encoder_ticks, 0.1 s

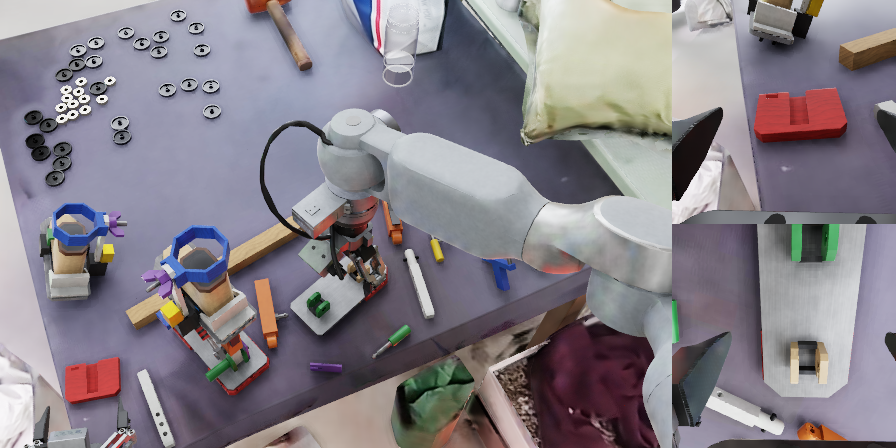R joints 4 64 -46 54 -16 -7 -80, 589 -185 60, -2 4 -100, 95 32 -1, 96. L joints 64 -52 0 -89 -28 -5 -11, 559 241 51, 93 -20 -29, -25 -96 -11, 98. Camera 107 52 1030, 50 -23 -84, -42 -91 0
2093,2777,1529,2663,1870,1968,1141,96,2775,1461,2046,1035,1730,1993,1919,98

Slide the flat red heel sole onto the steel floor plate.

2120,2772,1474,2663,1917,1961,1164,96,2772,1457,2038,1037,1692,2016,1937,98
